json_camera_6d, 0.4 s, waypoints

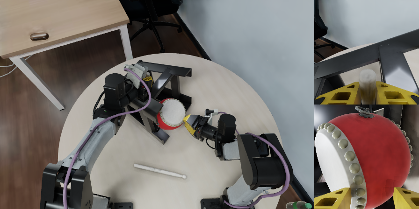R 128 78 880, -79 -33 51, 24 61 76, 40. L -38 -101 775, 56 -57 60, 82 47 -32, 13. Camera 889, -2 -50 -87
{"right": {"position": [0.128, 0.078, 0.880], "rotation": [0.559, -0.726, 0.401, 0.242, 0.605, 0.758], "gripper": 0.040}, "left": {"position": [-0.038, -0.101, 0.775], "rotation": [0.104, -0.673, -0.732, 0.821, 0.473, -0.319], "gripper": 0.013}}

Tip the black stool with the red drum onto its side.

{"right": {"position": [0.128, 0.078, 0.880], "rotation": [0.559, -0.726, 0.401, 0.242, 0.605, 0.758], "gripper": 0.039}, "left": {"position": [-0.039, -0.106, 0.770], "rotation": [0.103, -0.659, -0.745, 0.822, 0.478, -0.309], "gripper": 0.000}}
